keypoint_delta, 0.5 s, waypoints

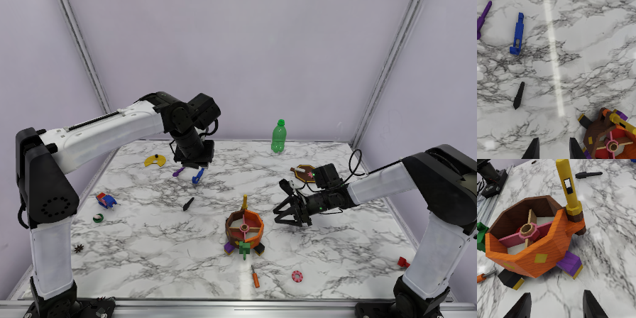R 131 589 433, -90 43 -6, 9 32 94, 39. L -104 454 513, 13 93 36, 99 -10 -11, 27. Camera 659, 1 64 77, 100 -1 0

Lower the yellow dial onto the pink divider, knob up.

R500500500500500500500500500 L341497636520483521515480542
